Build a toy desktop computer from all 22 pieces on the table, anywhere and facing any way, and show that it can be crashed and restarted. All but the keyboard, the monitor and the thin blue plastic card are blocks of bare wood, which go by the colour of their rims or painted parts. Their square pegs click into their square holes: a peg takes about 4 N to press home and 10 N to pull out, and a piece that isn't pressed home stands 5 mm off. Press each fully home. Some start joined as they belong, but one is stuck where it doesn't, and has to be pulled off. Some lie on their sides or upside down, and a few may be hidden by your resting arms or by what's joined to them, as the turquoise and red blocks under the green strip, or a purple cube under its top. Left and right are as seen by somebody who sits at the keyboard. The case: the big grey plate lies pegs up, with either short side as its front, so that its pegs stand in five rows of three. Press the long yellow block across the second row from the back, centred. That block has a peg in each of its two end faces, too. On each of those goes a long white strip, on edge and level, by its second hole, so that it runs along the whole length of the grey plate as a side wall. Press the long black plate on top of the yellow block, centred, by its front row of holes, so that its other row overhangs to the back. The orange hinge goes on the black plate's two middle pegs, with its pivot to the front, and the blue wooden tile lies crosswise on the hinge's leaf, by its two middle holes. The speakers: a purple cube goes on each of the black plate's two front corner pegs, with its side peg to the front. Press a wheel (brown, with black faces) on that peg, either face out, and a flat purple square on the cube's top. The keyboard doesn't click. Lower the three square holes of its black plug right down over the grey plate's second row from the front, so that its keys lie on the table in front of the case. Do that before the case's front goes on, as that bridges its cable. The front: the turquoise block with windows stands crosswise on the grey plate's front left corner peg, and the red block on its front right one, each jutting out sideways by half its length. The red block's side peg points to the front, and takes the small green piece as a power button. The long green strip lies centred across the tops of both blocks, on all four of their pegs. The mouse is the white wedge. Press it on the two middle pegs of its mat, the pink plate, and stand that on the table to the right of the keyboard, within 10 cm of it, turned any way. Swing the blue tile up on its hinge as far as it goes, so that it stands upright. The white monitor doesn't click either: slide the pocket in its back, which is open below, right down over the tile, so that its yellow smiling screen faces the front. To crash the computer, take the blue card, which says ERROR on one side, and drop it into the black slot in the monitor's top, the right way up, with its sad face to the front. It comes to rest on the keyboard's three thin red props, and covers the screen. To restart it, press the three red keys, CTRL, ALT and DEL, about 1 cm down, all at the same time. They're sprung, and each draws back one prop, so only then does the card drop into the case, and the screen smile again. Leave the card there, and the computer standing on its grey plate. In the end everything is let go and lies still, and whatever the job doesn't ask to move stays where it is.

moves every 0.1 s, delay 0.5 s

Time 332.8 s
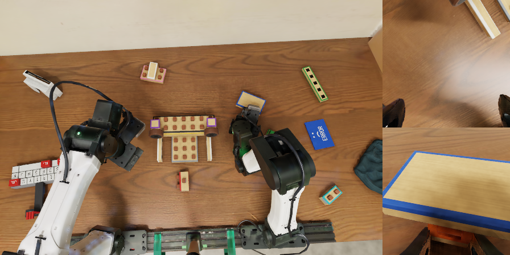C569 R552723349525541588596500472032 L449685303502598520583509445081

R500500495
R500500495
R500500495
R500500495
R500500495
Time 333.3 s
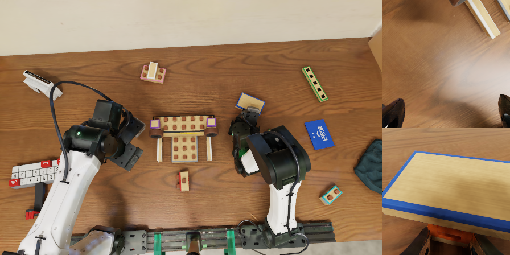C569 R552725349526540588596500472032 L449685303502598520583509445081

R500500496
R500500497
R500500498
R501500498
R501500498
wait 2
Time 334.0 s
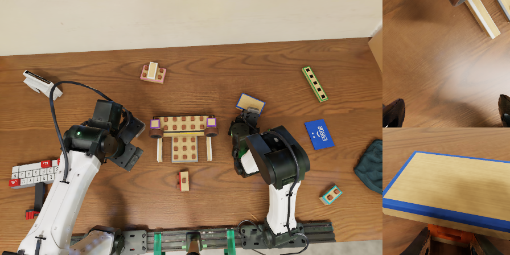C569 R551725349526540588596501471032 L449685303502598520583509445081

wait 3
R500500499499500500514
R500500499499500500508
R500500499499500500506
R499497502
R499497502
R499497502
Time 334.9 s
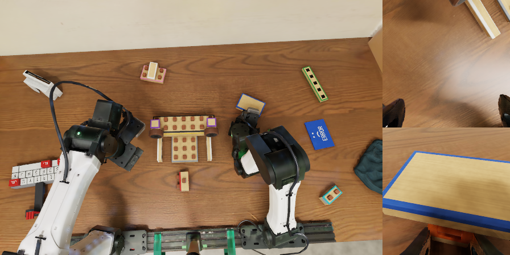C569 R552725348527540588596501471033 L449685303502598521583509445081

R499497502
R496492491
R492487480
R495478472498495499500
R502469472496490498500
R506462479496487498500
R503462486495484498500
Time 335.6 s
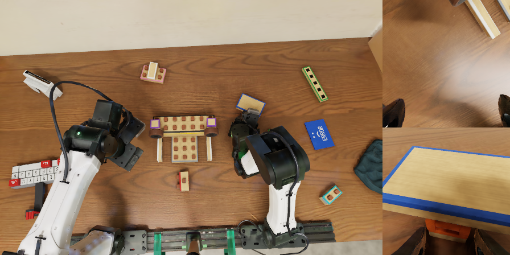C569 R552726347527541587596500471040 L449685303502598521583509445081

R502465492493481497540
R500465495493479497540
R499464501493477497531
R497462508494475497513
R495461517495473497506
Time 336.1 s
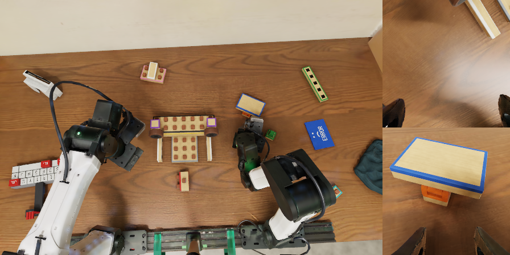C569 R553719334522549584597494478040 L449685303502598521583509445081

R495462521495472497500
R495468523494472497500
R495471524495471497500
R496478524494471496500
R497486522492472496500
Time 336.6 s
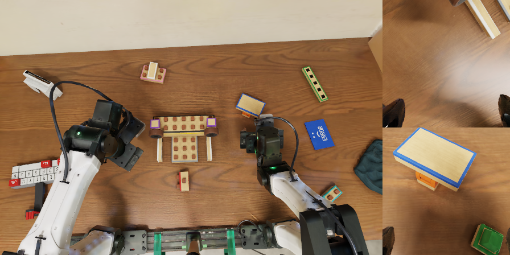C569 R558710328509565576599487500092 L449685303502598521583509445081

R499489522493472496500
R500489523493473496500
R501491522493473496500
R501492522494473497500
R501493523494474497500
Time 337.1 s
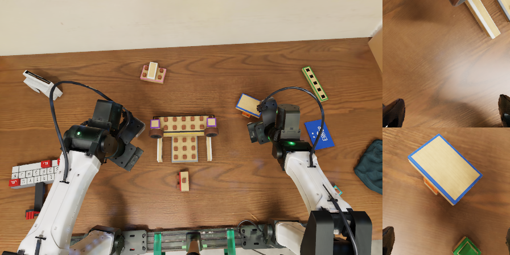C569 R560703333493577563594485529092 L449685303502598521583510445081

R500494523494474497500
R496496527494474497500
R494498529494475497500
R489500532495477498500
R487501532496480498500
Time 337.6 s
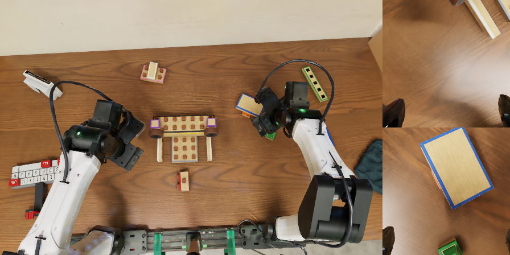C569 R562703337483589542581489558092 L449685303502598521583510445081

R485501529497482498500
R490501521499488499500
R494504516501492500500
R496507511501494500500
R495509510501495501500
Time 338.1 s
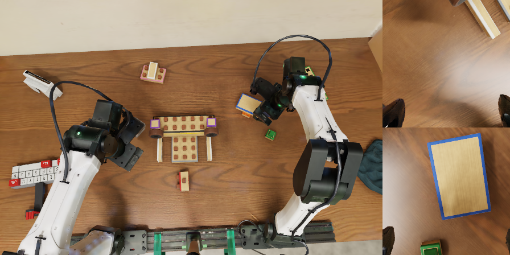C569 R561704345479596521561497579092 L449685303502598521583510445081

R494509510500495501500
R494508510500496501500
R494507511501496501500
R494508510501496501500
R494506509501496502500
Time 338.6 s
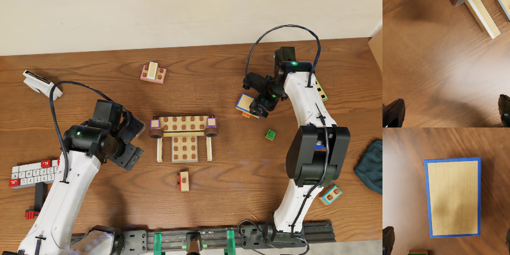C569 R558705350480597515552498586092 L449685303502598521583510445081

R495504508501497502500
R496501508502497502500
R496500508502498502500
R496500508502498502500
R496500508502498502500
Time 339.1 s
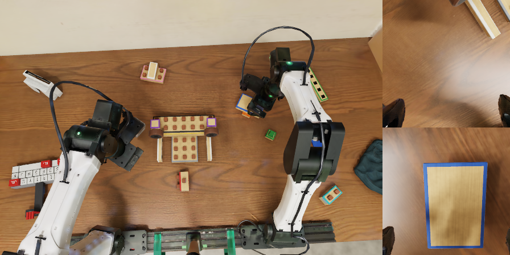C569 R557709351480597512550500587092 L449685303502598521583510445081

R496500508502498502500
R497500508502498502500
R497500507502498502500
R497500504
R497499504
R497499504
R497499504
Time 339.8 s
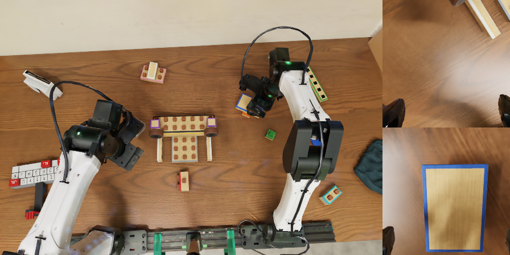C569 R557710352480597512549500587092 L449685303502598521583510445081

R497499504
R497499504
R497500503
R498501501
R498500501
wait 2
R498511501
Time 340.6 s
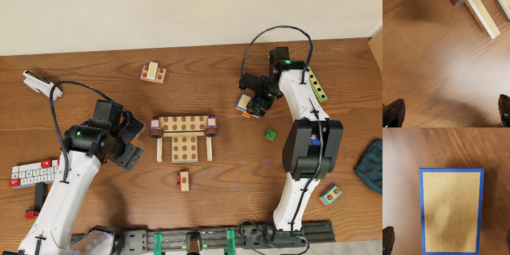C569 R556709353479597513548499588092 L449685303502598521583510445081

R497520501
R497520498
R497524491496500500500
R497525492496500500500
R497525492496500501500
R498520491496500501500
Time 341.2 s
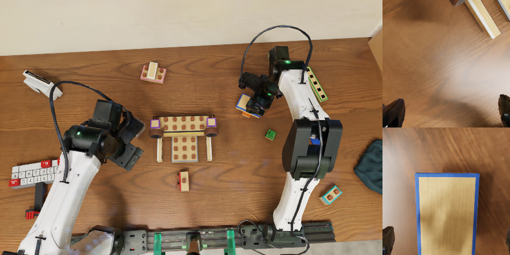C569 R556710355478596515548497588092 L449685303502598521583510445081

R498518491496501500500
R498515492497501500500
R498517492497501500500
R499518491496501500500
R499518491496501500500
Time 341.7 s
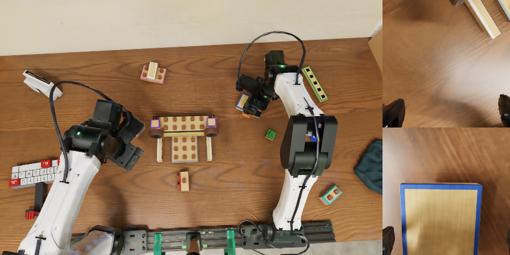C569 R555717356478596516547496588092 L449685303502598521583510445081

R499517491496501500500
R499514491496501500500
R499512491496501500500
R500509491497501500500
R500508492497501500500
